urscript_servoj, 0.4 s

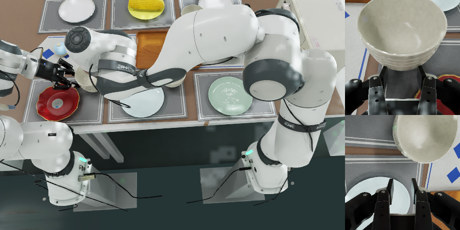R joints 63 19 9 -100 -24 124 -10, 270 210 132, 27 4 -96, 96 8 28, 31. L joints -3 -16 19 -160 -47 117 141, 323 358 43, 0 -74 -67, -100 0 0, 47. Camera -257 -12 931, 41 -2 -91, -5 -100 0
servoj([1.0914, 0.3253, 0.1491, -1.7410, -0.4112, 2.1620, -0.1746]) # right
rq_move(165) # right
servoj([-0.0558, -0.2770, 0.3281, -2.7935, -0.8169, 2.0395, 2.4689]) # left
rq_move(117) # left

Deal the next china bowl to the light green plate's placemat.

servoj([1.1463, 0.5603, 0.1546, -1.3920, -0.4143, 2.0140, -0.1798]) # right
rq_move(163) # right
rq_move(118) # left
